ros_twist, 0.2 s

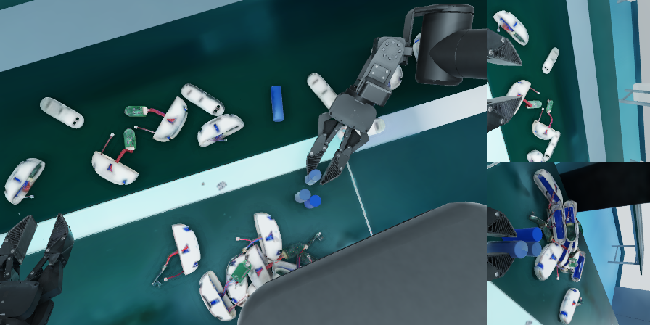R 225 -108 53, -64 64 -42, 71 70 0, 21. L 264 329 199, 77 -23 -59, -27 -96 3, 42. Camera 164 52 837, 15 -5 -99, -31 -95 0

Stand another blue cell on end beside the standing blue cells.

right_twist: {linear: {x: -0.026, y: 0.026, z: -0.021}, angular: {x: -0.03, y: -0.04, z: 0.00}}
right_gripper: {position: 0.009}
left_twist: {linear: {x: 0.000, y: 0.000, z: 0.000}, angular: {x: 0.00, y: 0.00, z: 0.00}}
left_gripper: {position: 0.043}
